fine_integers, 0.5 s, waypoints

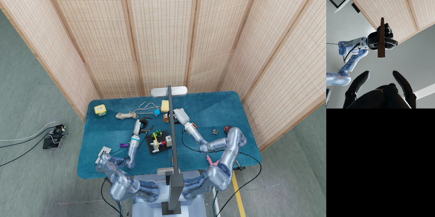R 442 -23 313, -4 96 -29, 82 20 54, 13, tips -28 101 106, -50 111 130, -52 87 95, -55 85 65, -70 83 53. L 417 87 308, -5 -93 36, 81 17 55, 42, tips 23 96 121, 45 126 140, 38 76 82, 48 74 63, 62 70 51. Camera -181 36 1406, 54 -2 -84, -6 -100 -1
44166,-2276,31295,-9692,-19170,-13881,1319,-2801,10052,10588,-4971,11127,13025,-5242,8681,9493,-5506,8459,6478,-7043,8275,5310,41692,8679,30829,11279,5356,-8585,4155,2343,9648,12112,4477,12600,13960,3823,7580,8241,4826,7447,6322,6243,7026,5123

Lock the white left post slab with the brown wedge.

44266,-1433,32092,-9544,-18976,-14129,0,-2802,10053,10588,-4965,11098,13012,-5242,8680,9492,-5506,8459,6478,-7042,8275,5310,42235,5593,31820,10702,4576,-9097,3841,2349,9639,12125,4477,12616,13963,3822,7580,8240,4826,7447,6322,6234,7027,5108
